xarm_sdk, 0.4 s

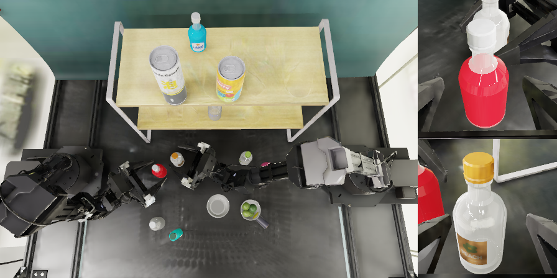R 62 116 40, 41 90 -16, 91 -41 0, 67. L 14 181 49, 60 -75 -27, -78 -62 -1, 67. Camera -117 -4 894, 27 2 -96, 0 -100 -2
right.set_servo_cartesian([62.3, 116.4, 40.0, 178.8, -80.5, 66.8])
right.set_gripper_position(835)
left.set_servo_cartesian([13.7, 180.9, 49.0, -178.9, -74.6, -52.4])
left.set_gripper_position(841)

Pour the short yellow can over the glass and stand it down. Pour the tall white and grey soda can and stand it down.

right.set_servo_cartesian([52.8, 103.4, 74.4, 176.4, -80.9, 69.7])
right.set_gripper_position(848)
left.set_servo_cartesian([6.0, 191.0, 82.0, -179.8, -74.6, -51.6])
left.set_gripper_position(848)
